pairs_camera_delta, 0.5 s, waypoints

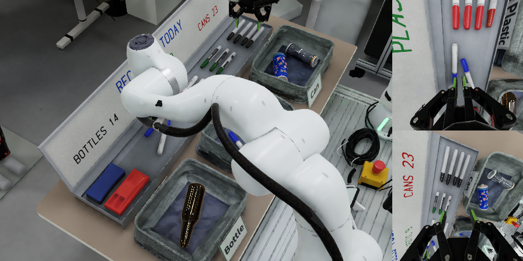R 179 -365 1547, -1 60 80, 98 16 -11, 69. L -126 -31 1405, 4 55 83, 92 32 -25, 16. Camera 1199, 1 -60 -80

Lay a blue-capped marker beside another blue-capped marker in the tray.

R: position x=+1 y=+1 z=+0 grip=+1 | L: position x=+20 y=+28 z=-37 rotation rx=-5.3 ry=-10.7 rz=-9.2 grip=+18
